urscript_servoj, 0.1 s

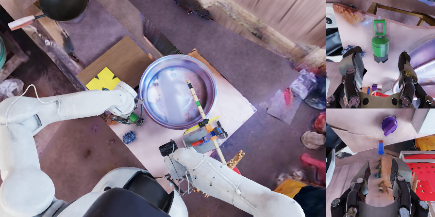R joints 12 -73 -34 -108 12 31 64, 262 -82 88, -9 -14 -99, 84 -55 0, 39. L joints -143 39 157 -102 -140 47 74, 365 241 73, 1 0 -100, 100 -8 1, 65. Camera 236 -1 1176, 19 12 -97, 51 -86 0
servoj([0.2043, -1.2785, -0.5942, -1.8782, 0.2122, 0.5473, 1.1255]) # right
rq_move(171) # right
servoj([-2.5041, 0.6830, 2.7449, -1.7761, -2.4353, 0.8250, 1.2854]) # left
rq_move(116) # left

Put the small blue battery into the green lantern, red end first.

servoj([0.1977, -1.2746, -0.6014, -1.8757, 0.2068, 0.5445, 1.1181]) # right
servoj([-2.5016, 0.6869, 2.7510, -1.7813, -2.4386, 0.8157, 1.2904]) # left
rq_move(114) # left
